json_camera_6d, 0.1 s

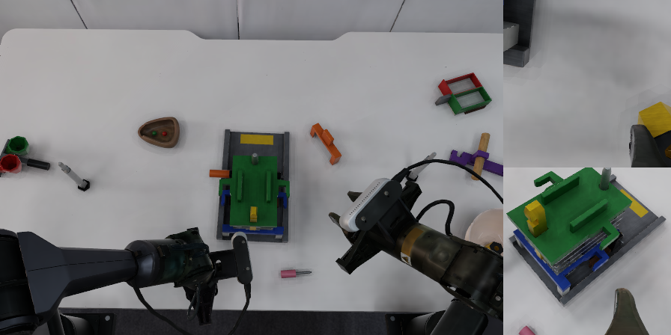R 151 66 652, -48 -26 84, 69 -70 18, 39. L -91 214 774, 0 38 93, 19 91 -37, 25. Camera 858, 0 -38 -92
{"right": {"position": [0.151, 0.066, 0.652], "rotation": [-0.535, -0.671, -0.513, 0.695, -0.695, 0.185], "gripper": 0.039}, "left": {"position": [-0.091, 0.214, 0.774], "rotation": [0.983, -0.170, 0.074, 0.185, 0.909, -0.373], "gripper": 0.025}}

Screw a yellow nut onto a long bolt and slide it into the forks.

{"right": {"position": [0.159, 0.067, 0.672], "rotation": [-0.653, -0.617, -0.440, 0.643, -0.758, 0.109], "gripper": 0.039}, "left": {"position": [-0.095, 0.192, 0.751], "rotation": [0.968, -0.240, 0.069, 0.249, 0.896, -0.367], "gripper": 0.000}}
